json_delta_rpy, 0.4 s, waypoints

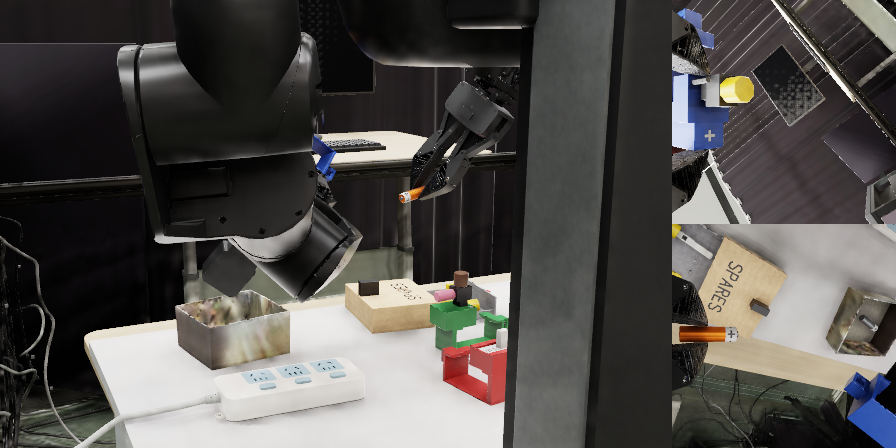R 442 -200 188, 33 48 -81, 83 27 49, 14. L 431 36 257, 96 -23 15, 9 78 62, 60. Camera -599 405 400, 89 -40 -21, -41 -91 0

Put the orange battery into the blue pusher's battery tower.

{"right": {"position": {"x": 11.0, "y": 80.2, "z": 89.0}, "rotation": {"roll": -12.7, "pitch": -20.6, "yaw": 17.5}, "grip": 0.00}, "left": {"position": {"x": 0.0, "y": 0.1, "z": -0.3}, "grip": 0.20}}
